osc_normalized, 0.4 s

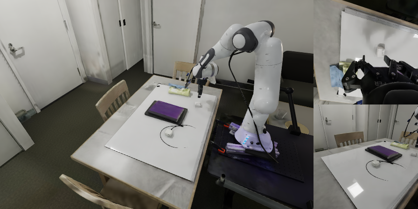R 392 -300 90, 0 0 -100, -24 97 0, 74. Camera 221 918 884, 34 -72 -61, -91 -42 -1

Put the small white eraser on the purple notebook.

[-0.002, 0.117, -0.195, 0.002, -0.004, 0.000, -0.68]
